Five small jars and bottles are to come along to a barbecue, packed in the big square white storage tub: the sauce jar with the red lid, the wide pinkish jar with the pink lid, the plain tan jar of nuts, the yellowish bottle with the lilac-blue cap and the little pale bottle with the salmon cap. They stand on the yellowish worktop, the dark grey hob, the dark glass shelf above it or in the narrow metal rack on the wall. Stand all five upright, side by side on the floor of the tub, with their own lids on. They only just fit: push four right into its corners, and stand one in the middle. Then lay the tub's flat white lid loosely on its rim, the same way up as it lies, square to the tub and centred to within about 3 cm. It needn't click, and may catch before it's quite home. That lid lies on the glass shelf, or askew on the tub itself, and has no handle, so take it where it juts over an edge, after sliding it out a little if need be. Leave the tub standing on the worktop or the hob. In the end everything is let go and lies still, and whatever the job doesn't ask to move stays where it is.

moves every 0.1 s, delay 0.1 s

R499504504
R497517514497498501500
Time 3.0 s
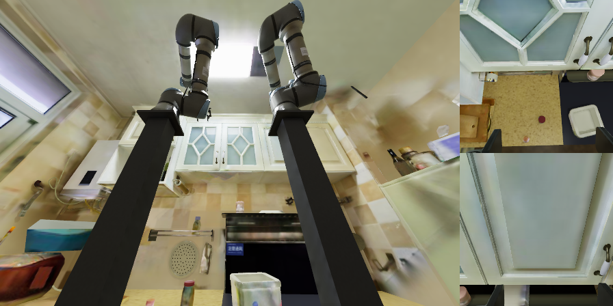C467 R627284461499553585600501501087 L440286461502588548600499499088

R492536529493496502500
R485562546488493502500
R475588562483491502500
R461615573479488502500
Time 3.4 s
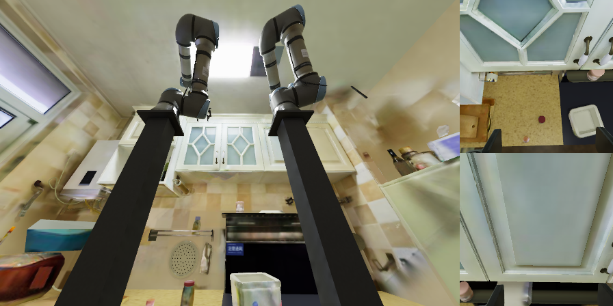C467 R625292467495557582600502504087 L440286461502588548600499499088

R466596558482490501500
R453614559479488500500
R463585541485491500500
R449608542481489498500
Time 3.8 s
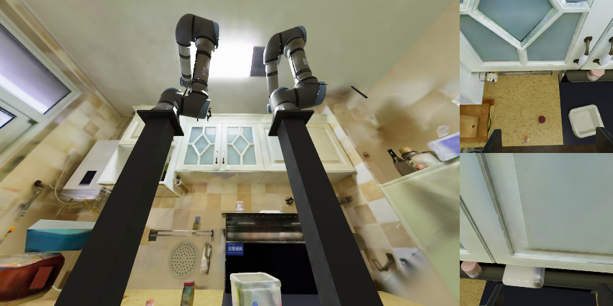C467 R617317483488570571599505513087 L440286461502588548600499499088

R433632539477486496500
R443610530481488496500
R430631523477485494500
R447598513483489495500
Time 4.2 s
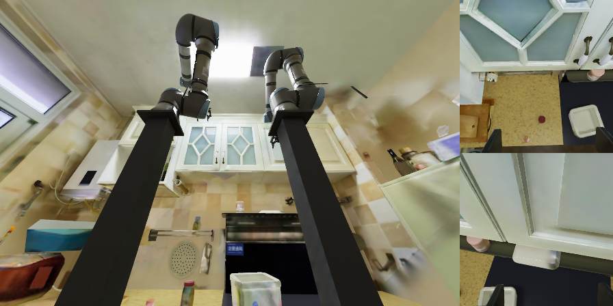C467 R604344493483581557597505522087 L440286461502588548600499499088

R435618504480486493500
R451589500485490494500
R440610490482487492500
R434624478480484489500
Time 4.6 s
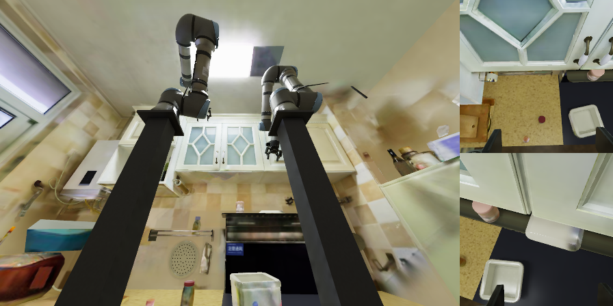C467 R590370495482589542595505531087 L440286461502588548600499499088

R446602479483487491500
R445610468482485488500
R449609459482484487500
R452609451482483486500
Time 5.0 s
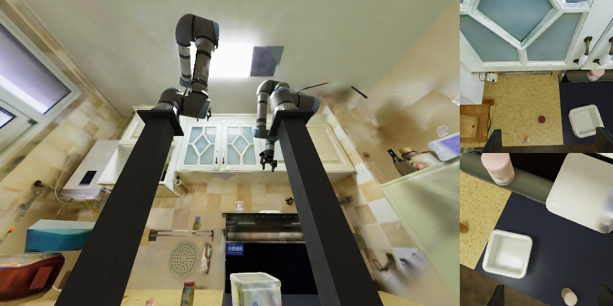C467 R576397490486596526591502542087 L440286461502588548600499499088

R459601448483483486500
R468584452486485487500
R479562462490489490500
R487539474494493493500
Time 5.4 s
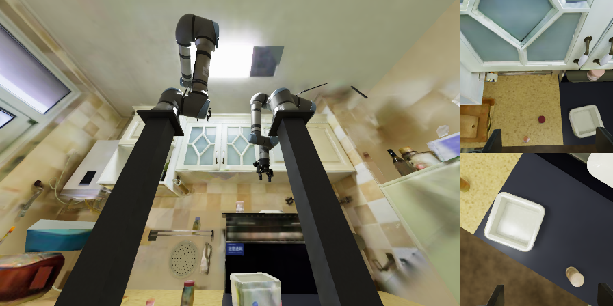C467 R565421478494599510584499553087 L440286461502588548600499499088

R493522485497496496500
R497511492498498498500
R498506496
R499503498
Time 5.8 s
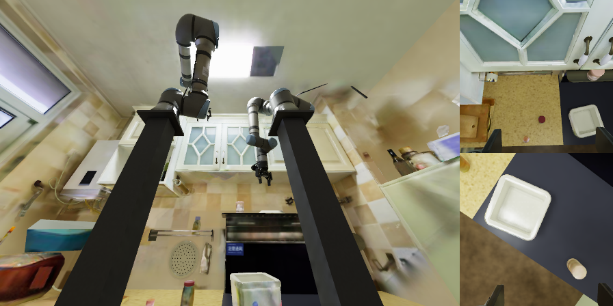C467 R563428474498600506582498557087 L440286461502588548600499499088

R499502499
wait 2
R496501506502500501500
R488504523506501502500
R475507548512503505500
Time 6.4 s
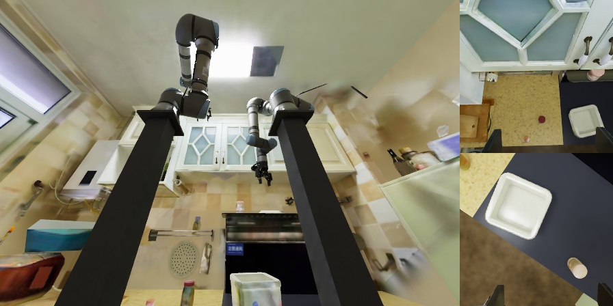C467 R562429474499600506582498558087 L440286461502588548600499499088

R460511575519505508500
R446514597526507512500
R436515611531509516500
R448512589525507513500
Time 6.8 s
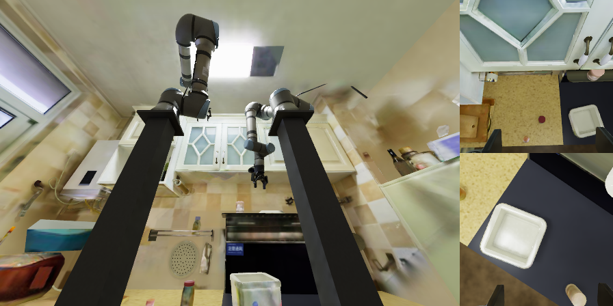C467 R554431489493598520584495554087 L440286461502588548600499499088

R445511589526507515500
R445509584527507517500
R443508582529508519500
R446507575528507520500
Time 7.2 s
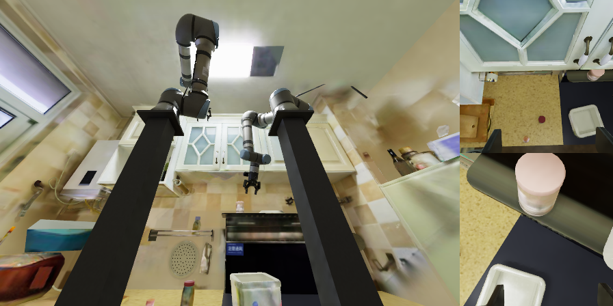C467 R540434512483589542588494547087 L440286461502588548600499499088

R454505561525507518500
R466504543519505515500
R478502527512503510500
R488501515507502506500
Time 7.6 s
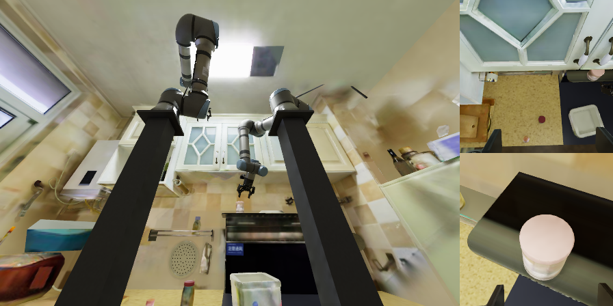C467 R528436528474575561591498542087 L440286461502588548600499499088

R494500507504501503500
R497499503
R499499502
hold
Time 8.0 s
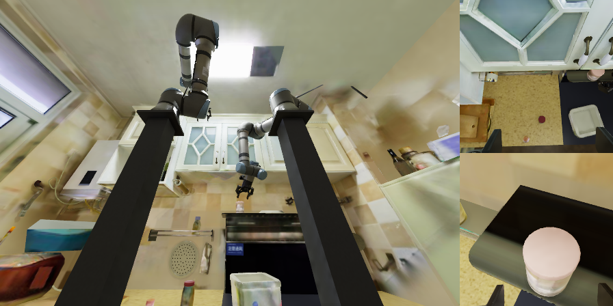C467 R526436530471571564591500541087 L440286461502588548600499499088

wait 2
R499502505
R497505510
R496507514
R495509517
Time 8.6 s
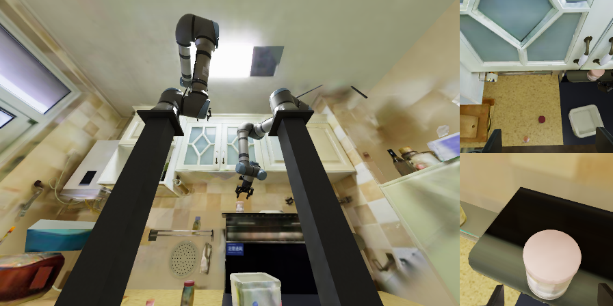C467 R525437531471571565591500540087 L440286461502588548600499499088

R495510518
R495510518
R495510518
R495509518
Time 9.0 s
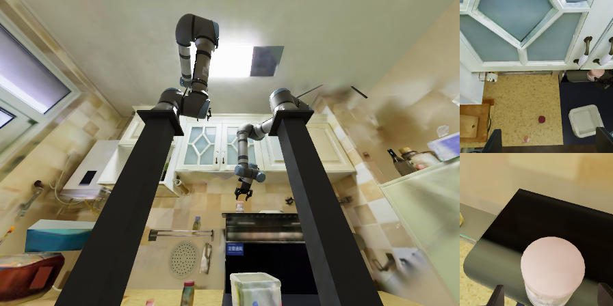C467 R524439536471571565591500540087 L440286461502588548600499499088

R494509518
R494508518
R495506513
R497504509
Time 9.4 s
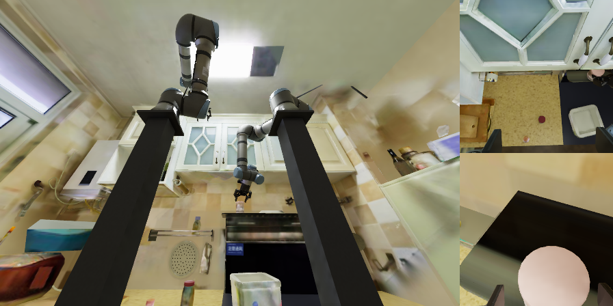C467 R522441540471571565591500540087 L440286461502588548600499499088

R499503505500500500460
R500502502500500500460
R501501501500500500460
hold
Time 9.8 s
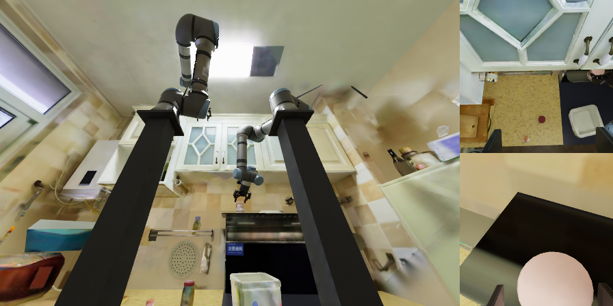C467 R521442542471571565591500540079 L440286461502588548600499499088

R501500500500500500460
R501500500500500500460
R501500500500500500460
R501500500500500500460
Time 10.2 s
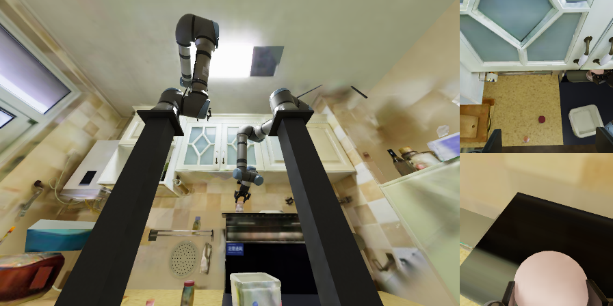C467 R521442542471571565591500540068 L440286461502588548600499499088

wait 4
R500495500
R500490500
R500486499
R500482499
R499481496
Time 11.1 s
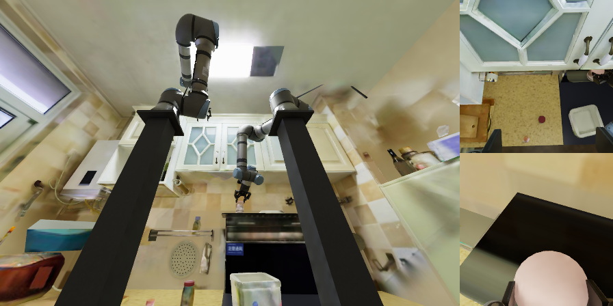C467 R522440541471571565591500540068 L440286461502588548600499499088

R499482493
R499474475
R498465458
R498457443
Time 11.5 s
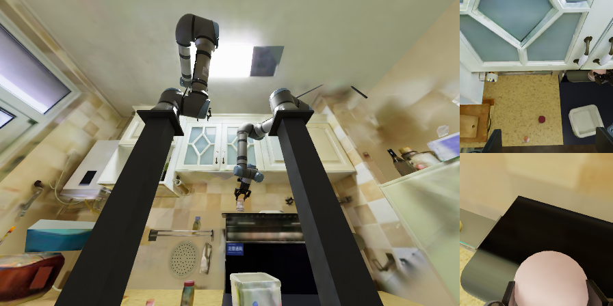C467 R522436539471571565591500540068 L440286461502588548600499499088

R498451433
R498448428
R499447425
R499459443
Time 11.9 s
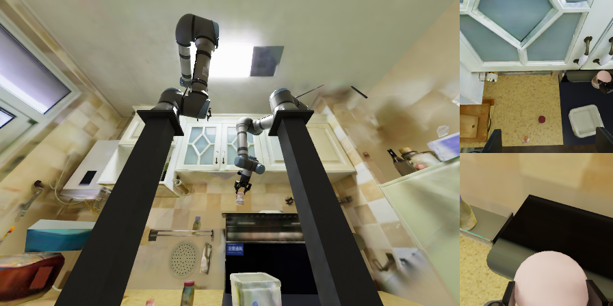C467 R522426524472571565591500540068 L440286461502588548600499499088

R499471461
R499483478
R499490489
R498494495
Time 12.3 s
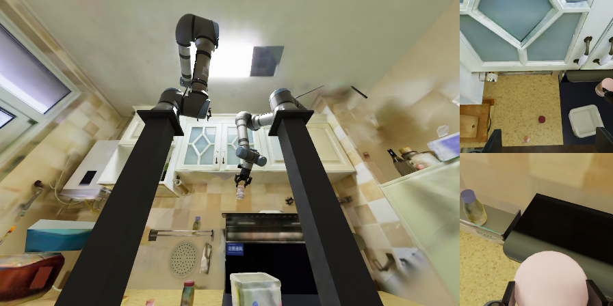C467 R522418513471571565591500540068 L440286461502588548600499499088

R498496498
R498497500
R498497500
R499498501
R499498500
R499498500
R499498500
R499498500
R499498501
R498498501
R498498501
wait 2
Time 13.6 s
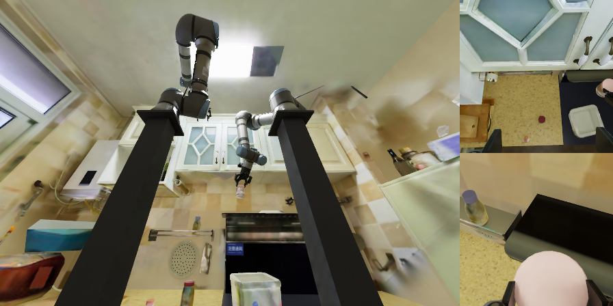C467 R522417512471571565591500540068 L440286461502588548600499499088

hold
R499504501499499500490
R497517504499497499490
R494537507498494499490
R494563509498490498490
R494588509497486498490
R496611506497483498490
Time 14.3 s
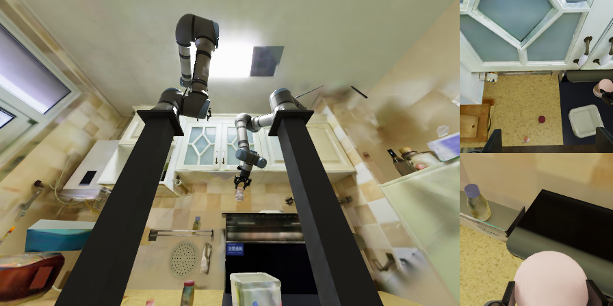C467 R520424513469572563590500545068 L440286461502588548600499499088

R500631499497480498490
R502607497498484498490
R507617488499482499490
R512624477499481500490
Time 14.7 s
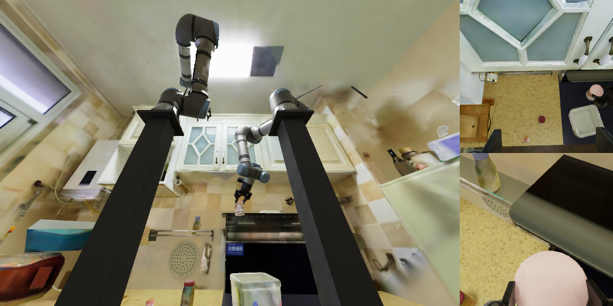C467 R519451514462574556582500557068 L440286461502588548600499499088

R512600478500485500490
R516610467500483501490
R521614456501482501490
R525620445501481502490
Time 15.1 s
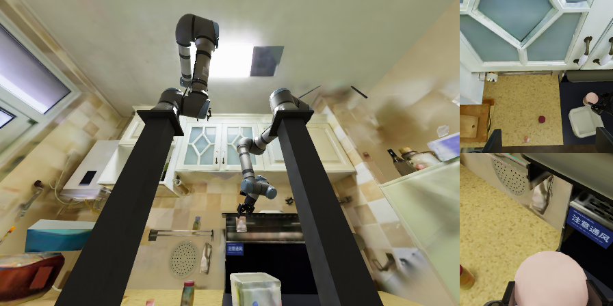C467 R522478509454574550573500568068 L440286461502588548600499499088

R521595453501485502490
R522589448501486502490
R521579447502487502490
R520570448502488502490
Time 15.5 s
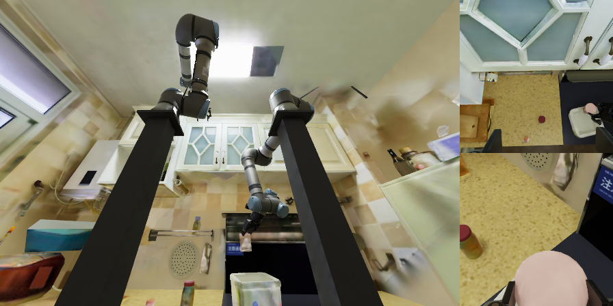C467 R526502498447573543563500578068 L440286461502588548600499499088

R517555456502491502490
R512537468501494502490
R508522480501496501490
R505512488
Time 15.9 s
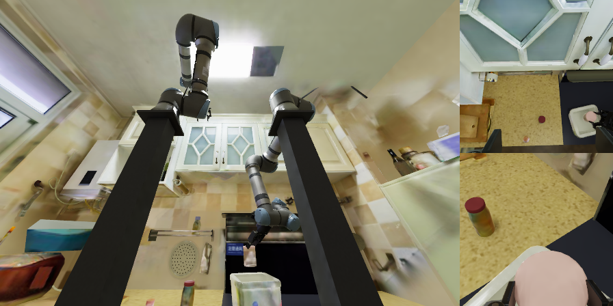C467 R530516488442571540556500583068 L440286461502588548600499499088

R503506493
R502503496
R502502497
R502501498
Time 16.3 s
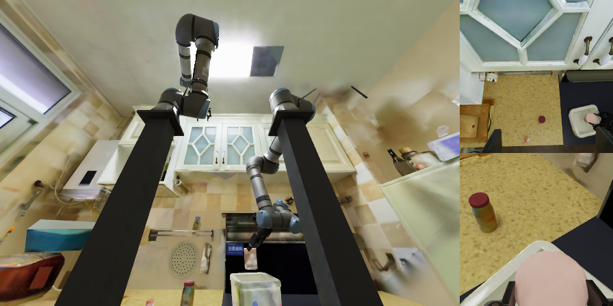C467 R531518486441571539555500583068 L440286461502588548600499499088

R502501498
R501501498
R501501498
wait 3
R499506500
R497512501
R495517503
R494520503
R493521504
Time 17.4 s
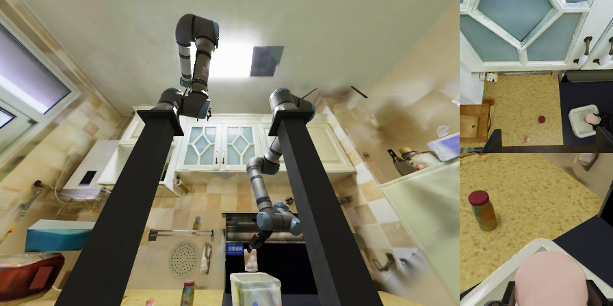C467 R531520486441571539555500583068 L440286461502588548600499499088

R492522504
R492523504
R492522504
R492523504
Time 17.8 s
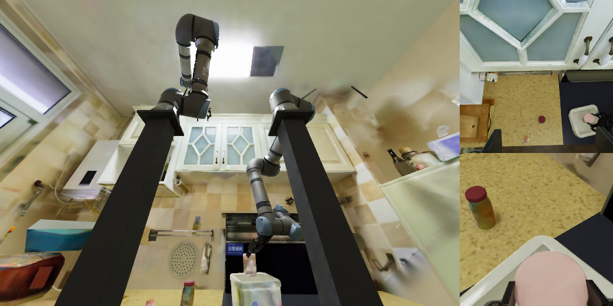C467 R529526487441571539555500583068 L440286461502588548600499499088

R492523504
R492523504
R493523504
R493523504
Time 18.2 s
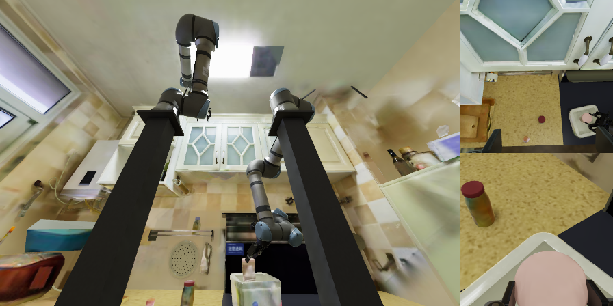C467 R527531488441571539555500583068 L440286461502588548600499499088

R492523504
R492523504
R492522504
R492522505
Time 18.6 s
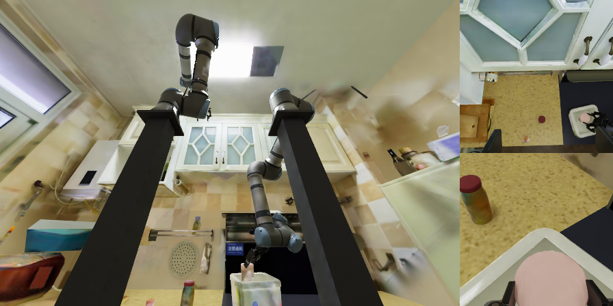C467 R526537489441571539555500583068 L440286461502588548600499499088

R492522505
R492521505
R492521505
R492521505
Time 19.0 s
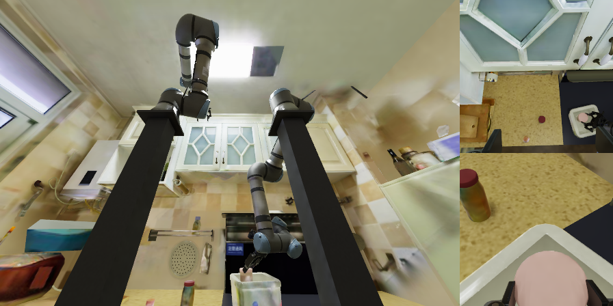C467 R524542490441571539555500583068 L440286461502588548600499499088

R492520505
R492520505
R492521505
R492520505
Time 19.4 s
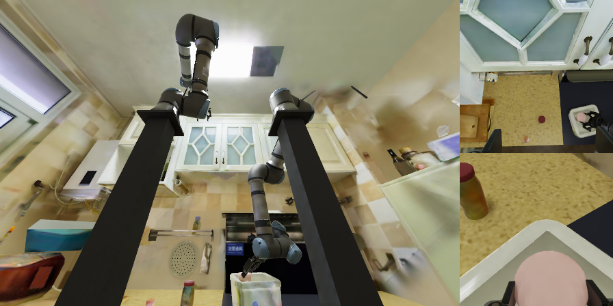C467 R522547491441571539555500583068 L440286461502588548600499499088

R492520505
R492521505
R492520505
R492520505
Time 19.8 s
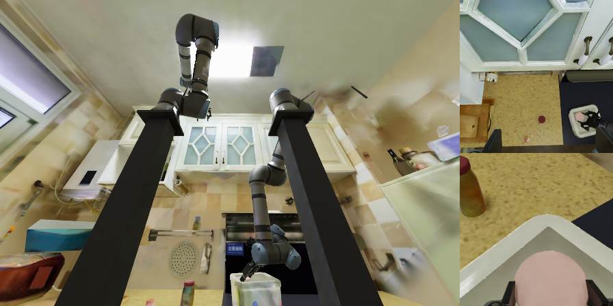C467 R520551492441571539555500583068 L440286461502588548600499499088

R492521505
R492519505
R493517504
R494515504
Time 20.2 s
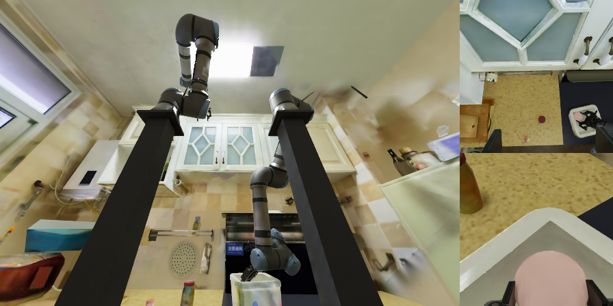C467 R518556493441571539555500583068 L440286461502588548600499499088

R494513503
R495513503
R496509503
R497506502
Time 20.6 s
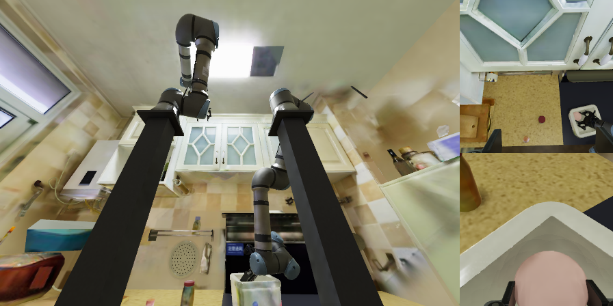C467 R517560494441571539555500583068 L440286461502588548600499499088

R498504501499500500514
R498502501499500500507
R499501500499500500507
R499501500500500500507
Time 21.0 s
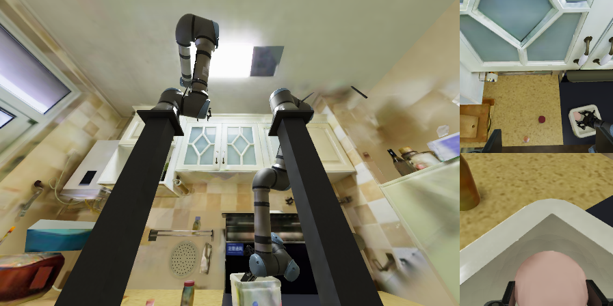C467 R517561495441571539555500583069 L440286461502588548600499499088

hold
hold
hold
hold
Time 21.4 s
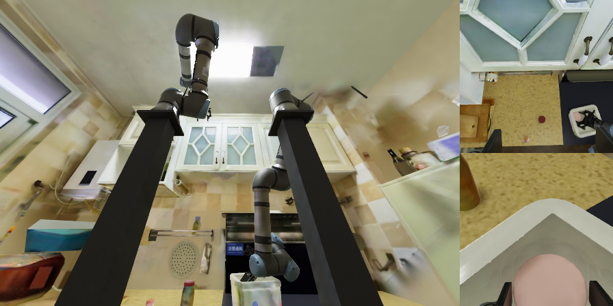C467 R517561495441571539555500583074 L440286461502588548600499499088

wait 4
R502495498
R505490497
R507484496
R508480497
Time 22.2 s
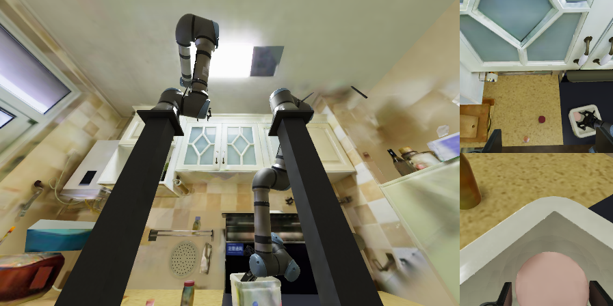C467 R517561494441571539555500583074 L440286461502588548600499499088

R509478496
R509477496
R509470496
R508463496
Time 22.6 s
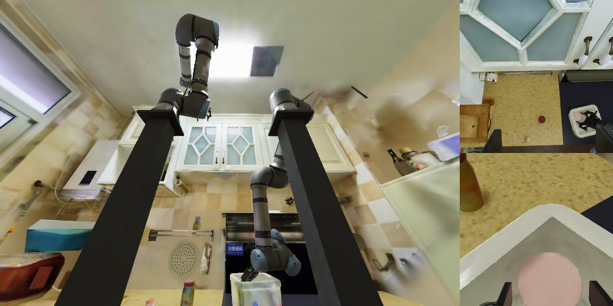C467 R519556492441571539555500583074 L440286461502588548600499499088

R507457497
R507452497
R507450497
R507448497
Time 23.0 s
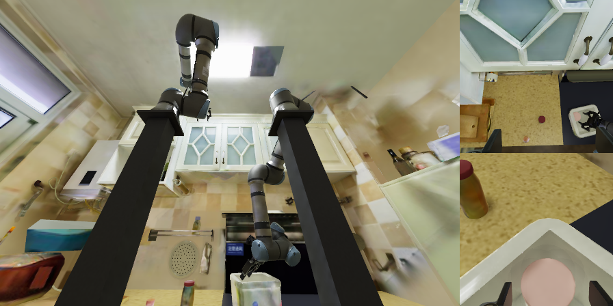C467 R521547491441571539555500583074 L440286461502588548600499499088

R505437498500500500513
R504427499500500500513
R502439500500500500513
R501455501500500500512
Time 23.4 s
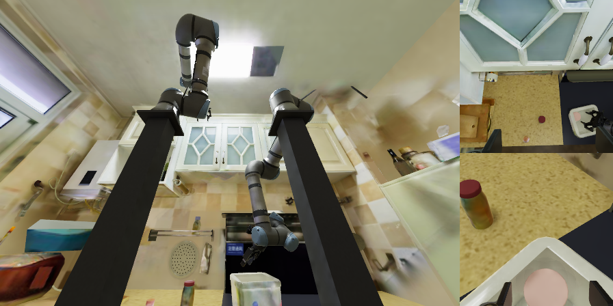C467 R522533490441571539555500583080 L440286461502588548600499499088

R501473501
R501485501
R500492502
R500495502
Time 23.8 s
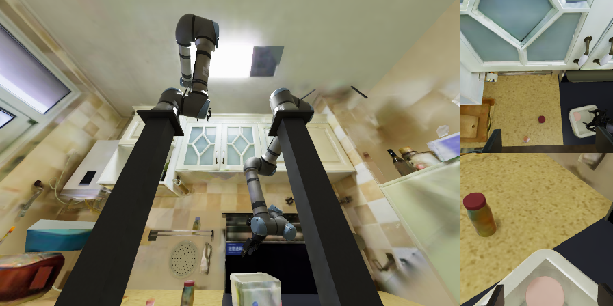C467 R522525490441571538555500583087 L440286461502588548600499499088

R500497502
R500498502
R500498501
R500498501
R500498501
R500498501
R500498501
R500498502
R500498502
hold
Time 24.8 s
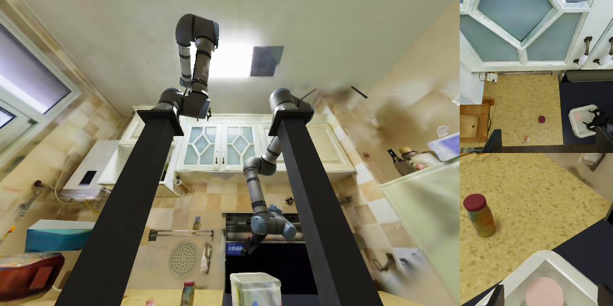C467 R522524490441571539555500583087 L440286461502588548600499499088

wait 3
R515505502500505500500
R555517504499517499500
R613532502499535498500
R606531500499533499500
R653540487499548499500
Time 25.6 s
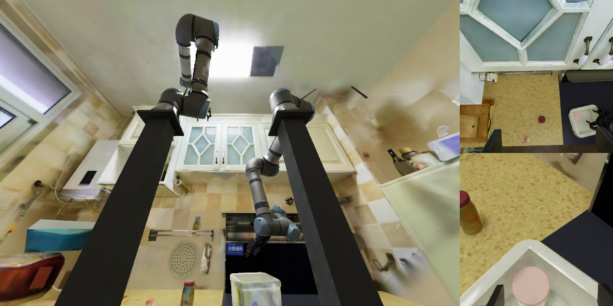C467 R533527492447572545565500576087 L440286461502588548600499499088

R620531485499538499500
R659537464499551499500
R623529466499540499500
R653533441500552500500
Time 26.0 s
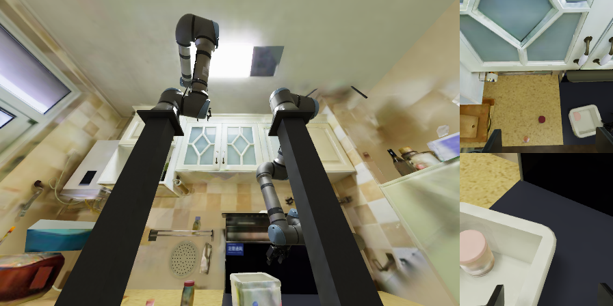C467 R566535489467572561588500548087 L440286461502588548600499499088

R616524449500540500500
R633525426502548501500
R598518440501536500500
R600517427502539500500
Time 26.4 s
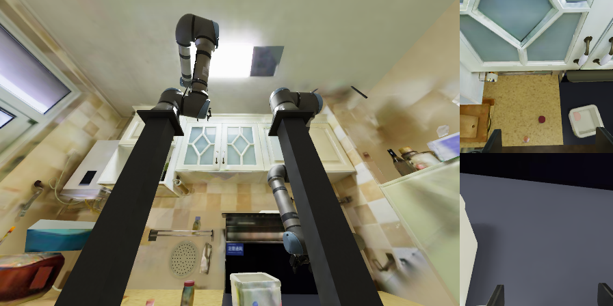C467 R598542477492572569599500512087 L440286461502588548600499499088

R581514434502533500500
R559510448502525500500
R537507465501516500500
R520504479501509500500
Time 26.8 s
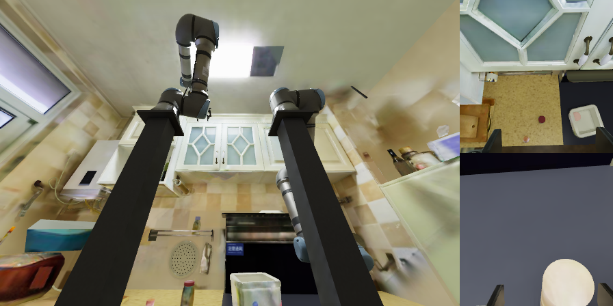C467 R619545462511571569599500485087 L440286461502588548600499499088

R509502489500504500500
R504502494
R502501496
R501501497
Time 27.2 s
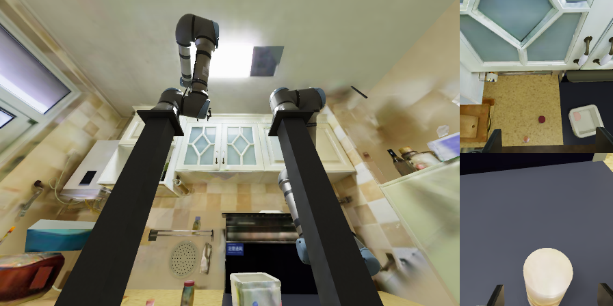C467 R622545459515571569598500480087 L440286461502588548600499499088

R500501497
R500501498
R500501498
R500501498
R500501498
R500501498
R500501498
R499501498
R499501498
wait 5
R501505504
R502509508
R502513512
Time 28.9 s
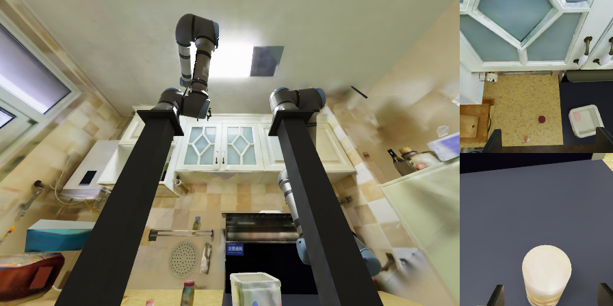C467 R622546458515571569598500479087 L440286461502588548600499499088

R503516514
R503518515
R503518516
R503518516500500500494
